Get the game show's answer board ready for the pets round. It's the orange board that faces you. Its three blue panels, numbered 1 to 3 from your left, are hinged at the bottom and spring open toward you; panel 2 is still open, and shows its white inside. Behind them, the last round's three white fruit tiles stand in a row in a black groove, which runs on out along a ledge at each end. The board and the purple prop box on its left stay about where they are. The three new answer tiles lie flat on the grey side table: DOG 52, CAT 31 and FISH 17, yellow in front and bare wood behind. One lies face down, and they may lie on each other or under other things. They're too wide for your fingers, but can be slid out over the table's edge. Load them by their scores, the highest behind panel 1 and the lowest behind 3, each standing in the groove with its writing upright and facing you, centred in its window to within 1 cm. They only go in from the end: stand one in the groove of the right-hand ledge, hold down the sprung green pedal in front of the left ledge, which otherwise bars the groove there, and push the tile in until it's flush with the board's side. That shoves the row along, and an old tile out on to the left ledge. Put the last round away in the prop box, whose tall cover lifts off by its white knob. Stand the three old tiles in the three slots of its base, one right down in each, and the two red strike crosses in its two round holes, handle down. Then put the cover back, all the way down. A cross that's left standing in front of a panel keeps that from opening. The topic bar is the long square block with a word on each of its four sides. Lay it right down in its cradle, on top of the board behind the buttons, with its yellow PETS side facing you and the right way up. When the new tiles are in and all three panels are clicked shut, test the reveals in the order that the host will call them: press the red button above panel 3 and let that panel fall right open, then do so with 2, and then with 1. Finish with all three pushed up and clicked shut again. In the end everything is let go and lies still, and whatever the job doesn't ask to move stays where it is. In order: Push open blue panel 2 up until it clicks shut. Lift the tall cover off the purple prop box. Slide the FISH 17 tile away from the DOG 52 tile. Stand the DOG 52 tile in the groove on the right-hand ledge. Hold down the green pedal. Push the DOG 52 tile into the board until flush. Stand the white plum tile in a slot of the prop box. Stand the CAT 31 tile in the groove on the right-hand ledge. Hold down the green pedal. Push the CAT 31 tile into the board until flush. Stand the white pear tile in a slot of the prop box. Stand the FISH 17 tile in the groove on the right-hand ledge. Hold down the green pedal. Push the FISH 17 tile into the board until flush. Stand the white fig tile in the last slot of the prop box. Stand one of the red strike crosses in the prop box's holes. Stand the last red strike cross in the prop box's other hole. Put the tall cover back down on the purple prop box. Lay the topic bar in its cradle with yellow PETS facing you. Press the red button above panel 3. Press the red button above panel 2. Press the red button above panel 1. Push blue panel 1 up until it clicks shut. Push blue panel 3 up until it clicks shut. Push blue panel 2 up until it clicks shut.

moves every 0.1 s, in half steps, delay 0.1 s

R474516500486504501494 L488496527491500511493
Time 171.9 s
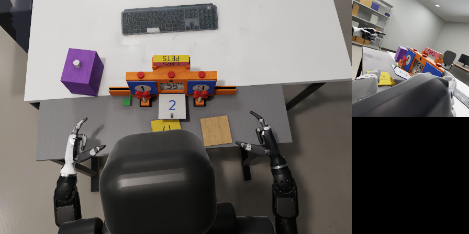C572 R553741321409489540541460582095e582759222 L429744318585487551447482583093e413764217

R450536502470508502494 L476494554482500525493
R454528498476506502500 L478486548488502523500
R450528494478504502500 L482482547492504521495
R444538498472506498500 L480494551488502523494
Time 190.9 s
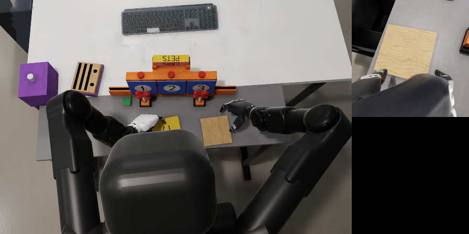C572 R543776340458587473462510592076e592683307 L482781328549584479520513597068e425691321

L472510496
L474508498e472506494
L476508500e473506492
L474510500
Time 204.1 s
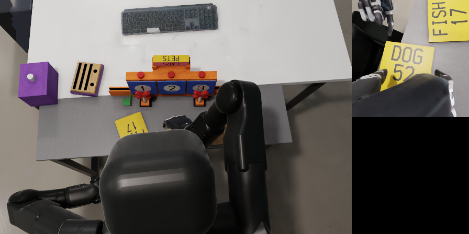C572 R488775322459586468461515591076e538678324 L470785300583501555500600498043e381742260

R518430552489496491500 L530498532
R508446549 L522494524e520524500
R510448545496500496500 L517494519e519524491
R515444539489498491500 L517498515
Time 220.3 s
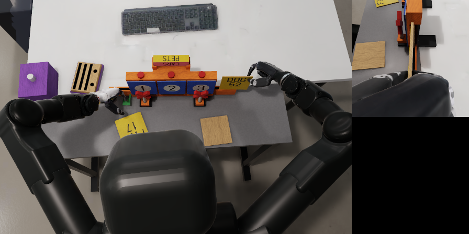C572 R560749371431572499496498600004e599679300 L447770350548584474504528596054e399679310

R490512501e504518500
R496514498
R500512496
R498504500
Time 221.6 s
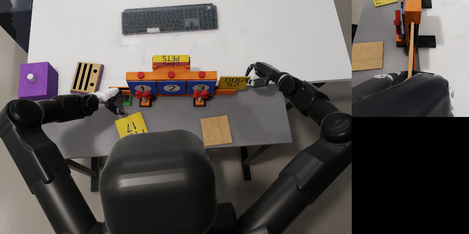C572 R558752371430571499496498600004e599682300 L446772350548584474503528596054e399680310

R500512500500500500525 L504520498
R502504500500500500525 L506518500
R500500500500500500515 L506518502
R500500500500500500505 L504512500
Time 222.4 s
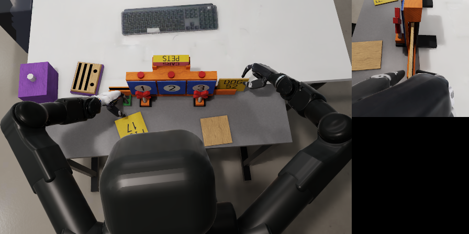C572 R557754372430571498495497600018e599685301 L446777350548584474504528596054e399686311

L500508500
hold
hold
hold
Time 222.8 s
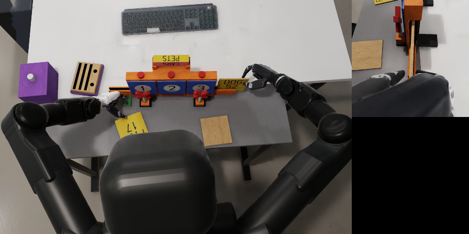C572 R557754371430571498495498600018e599685301 L446778350548584474503528596054e399687311

hold
hold
R526484502500502498500 L502504500
R552470502 L502506500
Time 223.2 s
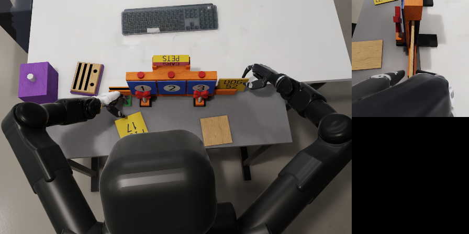C572 R558754371430571497495499600018e599685300 L446778350548584474504528596054e399687311

R548472506502504498500 L502506500
R533510509504514494487 L502506500
R520548504503520490487 L500506500
R512566495499520490495 L502506500
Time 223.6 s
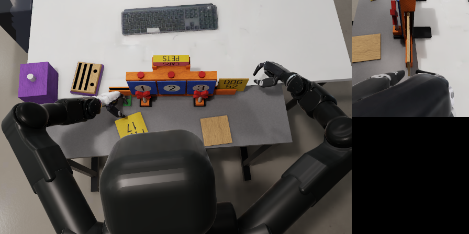C572 R568753373433574507505496600011e601685298 L446778350548584473504528596054e399687311

R501576492497520490492e496542506 L502506500
R490578497497524490490e489548513 L502504500
R482574497499520492500 L502504500
R456548495498510496500 L502504500
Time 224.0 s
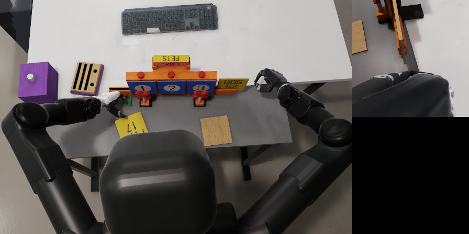C572 R569767373442580516521495598000e600690300 L446778350548584473504528596054e399687311

R440522495 L502506500
R422504498 L502506500
R416498501 L502506500
R409494505 L502506500
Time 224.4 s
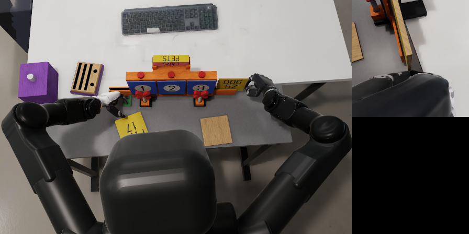C572 R559771372443581517524496597000e596693304 L446778350548584473504528596054e399687311

R407494505e451488540 L502506498
R430492502500494504500e457482535 L500504500
R427488504502492504500 L502504500
R437490505 L502506500
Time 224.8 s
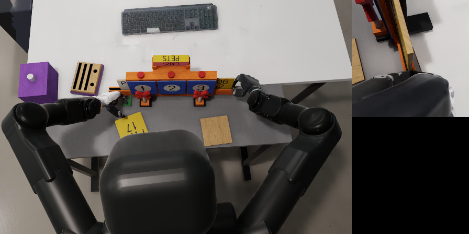C572 R547771372442580516523497597000e590692309 L446778350548584473504528596054e399687311

R444494504 L502506498
R448494502502494502500e460482527 L502506500
R440494499500492506500e456478529 L502504500
R446490502502492502500 L500504500
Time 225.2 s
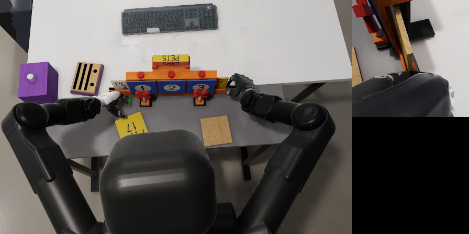C572 R542771373443580517524497597000e586691311 L446778350548584473504528596054e399687311

R461490505 L500506500
R472494504 L500506500
R474496502e469482518 L500506498
R474496500e464480519 L500506498
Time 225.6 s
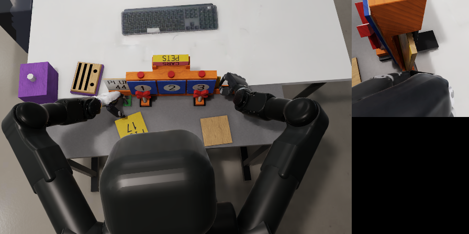C572 R537771373442580516523497597000e581690314 L446778350548584473504528596054e399687311

R470492502 L500504500
R472492502 L502504500
R480494502 L502506498
R488496503e485492507 L502506498
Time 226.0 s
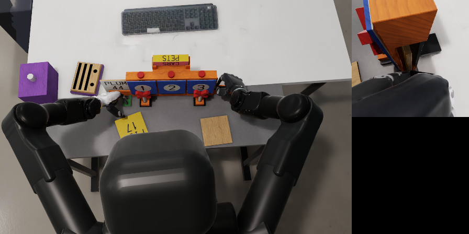C572 R534771373442580516522497598000e577687316 L446778350548584473504528596054e399687311

R492496501e488492505 L502504500
R492494503 L502504500
R492494503 L502504498
R492494503 L500506498
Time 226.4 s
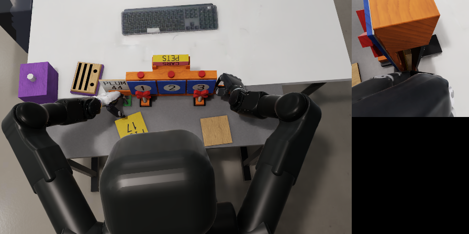C572 R533771373442580515522497598000e576687317 L446778350548584473504528596054e399687311

R494494504 L502504500
R498496502 L502504500
L500506498
L502506498
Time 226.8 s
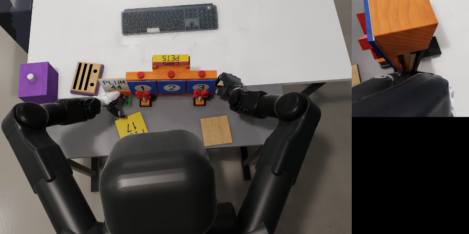C572 R533770373442580516522496598000e576687317 L446778350548584473504528596054e399687311

L502506498
L502504498
L502504500
R521482494 L502478500
R539464487498496500500 L502450498
R539474467496484496521 L490428495504498496500
